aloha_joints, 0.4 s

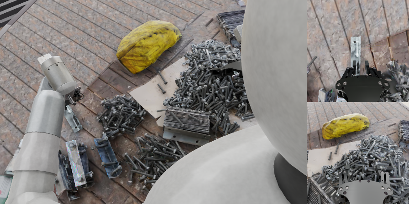R joints -7 20 -2 -125 26 61 -9, 462 -229 160, 80 13 -58, 15 -99 -1, 69. L joints -40 31 35 -75 -110 54 75, 546 297 65, 33 11 -94, 28 -96 -1, 24. Camera -12 181 811, 52 -18 -83, -33 -94 0
[-0.702, 0.546, 0.616, -1.313, -1.925, 0.934, 1.311, 0.34, -0.127, 0.344, -0.035, -2.182, 0.462, 1.068, -0.149, 1.00]

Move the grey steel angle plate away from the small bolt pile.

[-0.745, 0.596, 0.745, -1.294, -1.948, 0.863, 1.234, 0.35, -0.127, 0.344, -0.035, -2.182, 0.462, 1.068, -0.149, 1.00]
